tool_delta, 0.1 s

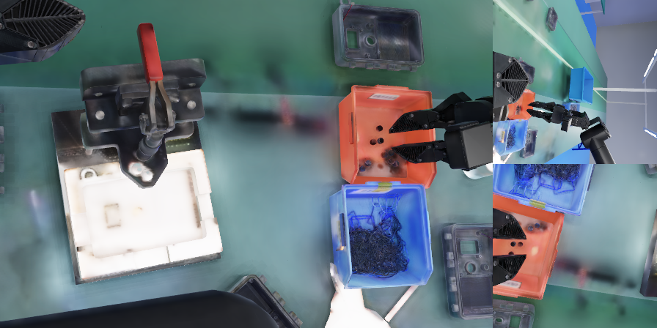R 449 766 209, -31 94 11, -26 -20 95, 20. L 1 486 200, 94 21 28, 28 0 -96, 0. Camera 866, 28 94 19, 96 -28 0

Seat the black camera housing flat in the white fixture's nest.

R504506485498502504501 L500500500
